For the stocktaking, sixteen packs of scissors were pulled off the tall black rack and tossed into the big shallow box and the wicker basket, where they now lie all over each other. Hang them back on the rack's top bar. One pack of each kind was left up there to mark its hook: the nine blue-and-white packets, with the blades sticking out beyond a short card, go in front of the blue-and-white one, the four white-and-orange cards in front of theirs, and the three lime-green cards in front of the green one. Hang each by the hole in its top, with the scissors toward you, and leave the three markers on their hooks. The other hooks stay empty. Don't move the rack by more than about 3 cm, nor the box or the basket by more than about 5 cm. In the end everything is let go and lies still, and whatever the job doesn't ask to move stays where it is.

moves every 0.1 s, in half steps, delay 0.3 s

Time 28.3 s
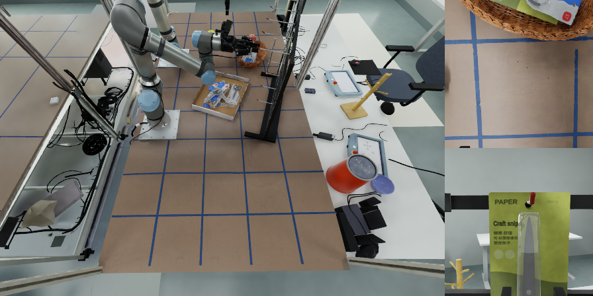C561 R540629457596499472472500404031 L503663617500600500500500400088

R502502502
R506504506498500506500
R510510514496498510500
R514516522494494516500
R519524532492492522500
R521530542488488528500
R521538552487484536500
R519546562485482540500
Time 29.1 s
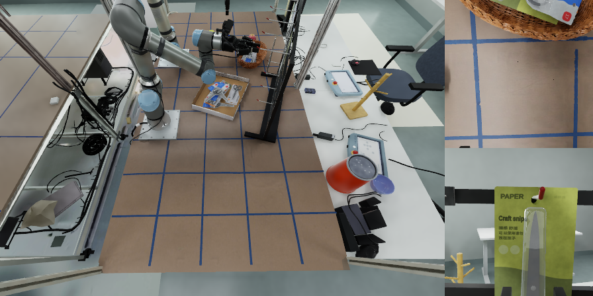C561 R541631458596503473473497404031 L503663617500600500500500400088

R515552570483480546500
R507560576481476550500
R499566580481474554500
R487570584479472558500
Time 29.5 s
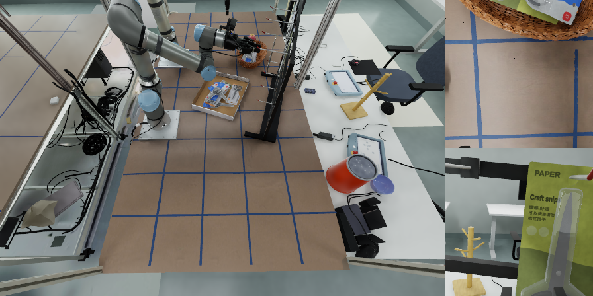C561 R544636465596517479480488403031 L503663617500600500500500400088

R473574584479470562500
R460576587479468564500
R443578585479466564500
R427578583479464566500
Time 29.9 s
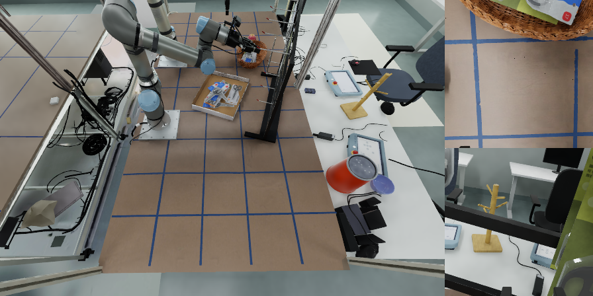C561 R544644474592537486495477403031 L503663617500600500500500400088

R411576580479464566500
R397572576481464566500
R383566570481464566500
R371560562483464564500
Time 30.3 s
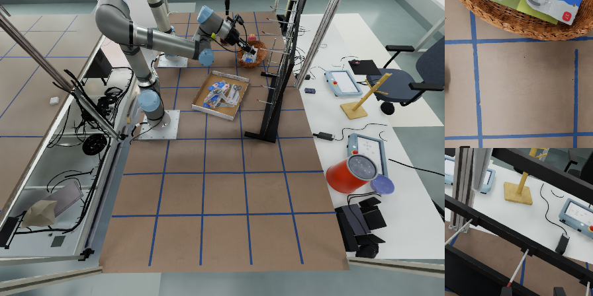C561 R537654485580560494516470406031 L503663617500600500500500400088

R361552554483466564500
R355544547485466562500
R351538541487468558500
R351530533489470556500
